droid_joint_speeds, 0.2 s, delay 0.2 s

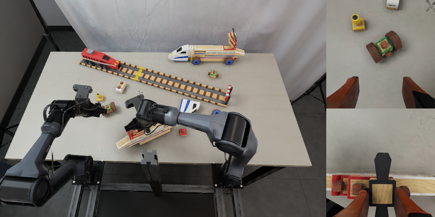R joints 63 99 -78 -11 60 46, 167 52 160, 27 15 -95, 48 -88 0, 30. L joints -5 56 -36 -3 45 5, 230 277 163, 50 -5 -87, -11 -99 0, 50. Camera -192 -49 903, 50 3 -86, 3 -100 -2

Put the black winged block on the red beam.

[-0.07, -0.03, 0.09, 0.14, -0.09, -0.10, 0.82, 0.00, 0.00, 0.00, 0.00, 0.00, 0.00, 0.48]
